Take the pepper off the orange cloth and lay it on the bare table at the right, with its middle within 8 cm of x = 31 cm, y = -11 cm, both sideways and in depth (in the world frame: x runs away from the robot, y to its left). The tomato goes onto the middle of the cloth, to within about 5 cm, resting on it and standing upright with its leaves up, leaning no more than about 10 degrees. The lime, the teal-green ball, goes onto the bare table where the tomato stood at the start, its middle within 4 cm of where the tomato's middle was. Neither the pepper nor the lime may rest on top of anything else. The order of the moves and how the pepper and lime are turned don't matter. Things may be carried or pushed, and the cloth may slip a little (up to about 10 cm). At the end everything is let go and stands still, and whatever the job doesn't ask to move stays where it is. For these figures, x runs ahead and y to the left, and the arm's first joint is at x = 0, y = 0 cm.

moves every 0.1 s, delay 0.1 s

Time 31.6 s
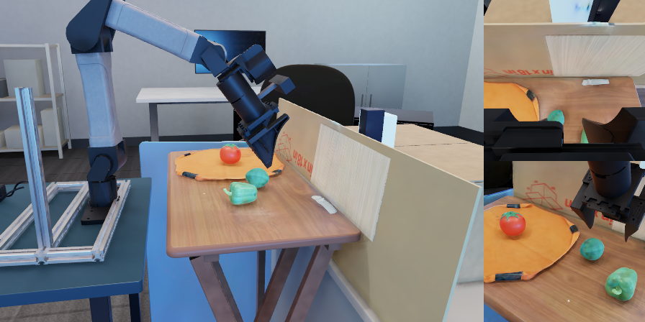C516 R512562462559580511518500402074

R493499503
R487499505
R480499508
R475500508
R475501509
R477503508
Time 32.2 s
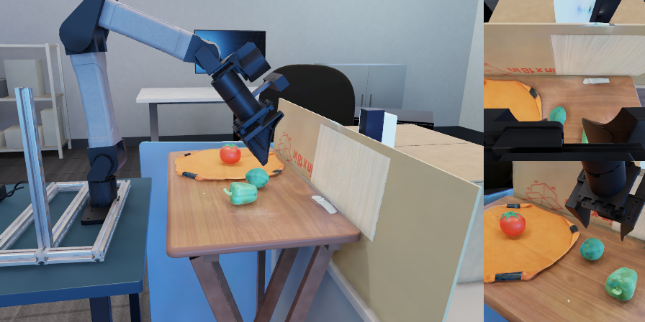C516 R508561464560579512520500402074

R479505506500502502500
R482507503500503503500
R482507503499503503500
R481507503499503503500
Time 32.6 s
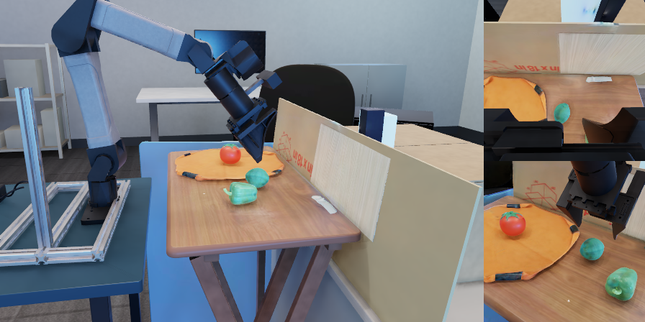C516 R506560465561578513521500402074

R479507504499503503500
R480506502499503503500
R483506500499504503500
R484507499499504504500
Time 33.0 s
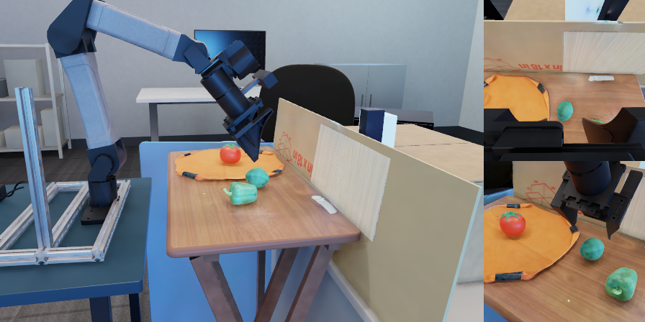C516 R504560467561578514522501402074

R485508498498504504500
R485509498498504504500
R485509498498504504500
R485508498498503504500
